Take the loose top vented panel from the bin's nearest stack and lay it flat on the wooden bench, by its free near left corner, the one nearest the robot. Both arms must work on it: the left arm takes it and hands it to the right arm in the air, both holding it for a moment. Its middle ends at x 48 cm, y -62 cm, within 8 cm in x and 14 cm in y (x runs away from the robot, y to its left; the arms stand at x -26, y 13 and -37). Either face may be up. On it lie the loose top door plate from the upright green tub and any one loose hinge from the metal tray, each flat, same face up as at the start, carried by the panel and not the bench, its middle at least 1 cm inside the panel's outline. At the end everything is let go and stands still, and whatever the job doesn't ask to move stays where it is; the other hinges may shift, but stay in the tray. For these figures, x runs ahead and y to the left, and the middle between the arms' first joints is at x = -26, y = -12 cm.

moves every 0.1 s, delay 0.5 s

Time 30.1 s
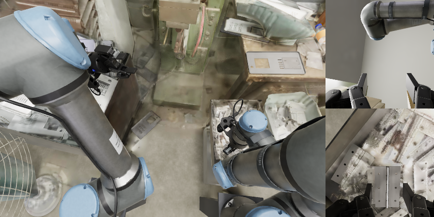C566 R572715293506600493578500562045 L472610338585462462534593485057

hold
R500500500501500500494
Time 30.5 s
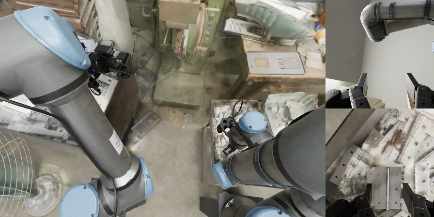C566 R572716293506600493578500562045 L472610338585462462534593485057

hold
R500500500500500500494
R499500500501500501494
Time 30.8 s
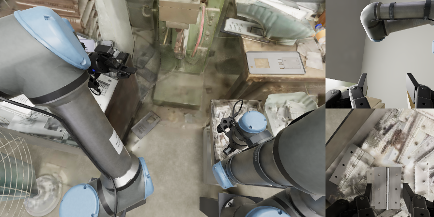C566 R572716293506600493578500562045 L472610338585462462534593485057

R499500500500500500494
hold
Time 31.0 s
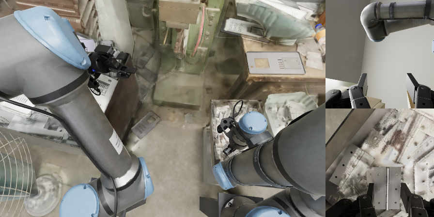C566 R572716293506600493578500562039 L472610338585462462534593485057

hold
hold
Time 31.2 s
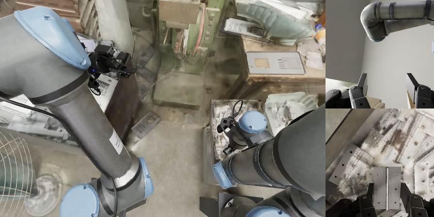C566 R572716293506600493578500562039 L472610338585462462534593485057

hold
R500495500500500500463
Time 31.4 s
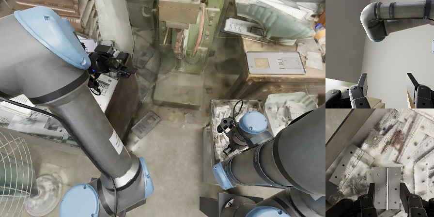C566 R572716293505600493578500562037 L472610338585462462534593485057

R501489500
R501477502
